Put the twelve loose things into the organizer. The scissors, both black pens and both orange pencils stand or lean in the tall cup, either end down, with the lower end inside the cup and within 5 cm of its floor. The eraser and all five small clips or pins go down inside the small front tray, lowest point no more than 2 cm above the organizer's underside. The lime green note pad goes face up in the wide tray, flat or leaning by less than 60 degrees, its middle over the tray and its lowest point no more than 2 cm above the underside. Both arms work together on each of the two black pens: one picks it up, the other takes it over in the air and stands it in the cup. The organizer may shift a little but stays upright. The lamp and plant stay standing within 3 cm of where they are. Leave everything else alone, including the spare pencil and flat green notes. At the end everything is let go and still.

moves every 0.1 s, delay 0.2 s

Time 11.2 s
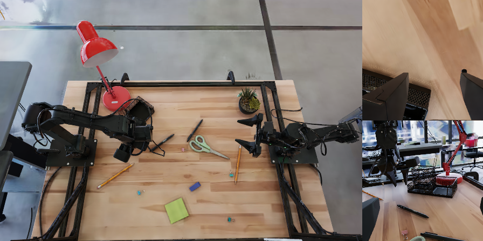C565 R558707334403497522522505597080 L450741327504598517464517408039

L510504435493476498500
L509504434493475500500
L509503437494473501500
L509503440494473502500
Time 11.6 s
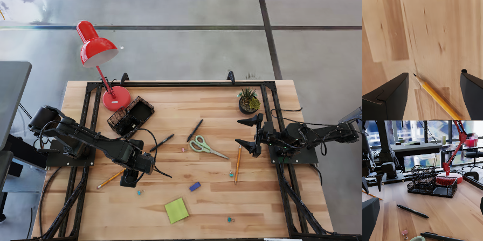C565 R558707334403497522522505597080 L455742301502600509497509400039

L506502456496480501500
L504502471498487501500
L501502488499494501500
L500501496
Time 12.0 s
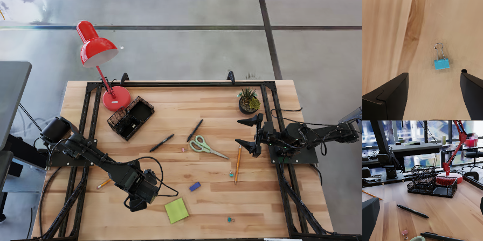C565 R558707334403497522522505597080 L458743283499600504525504403039

hold
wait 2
L500509500500505500500
L498519500500509501500
L498524501501508501500
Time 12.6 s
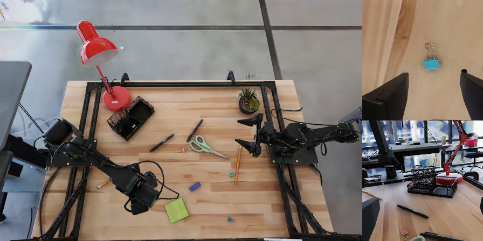C565 R558707334403497522522505597080 L458744282498600504527504404039

L499522501500506500500
L499516500500503500500
L500511500
L501505501500501500461
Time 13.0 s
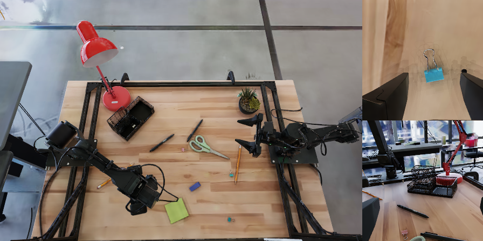C565 R558707334403497522522505597080 L458752282498600504518504402039

L501502501500500500461
L499501500501500500474
L500501499500500500485
L500500500500500500485
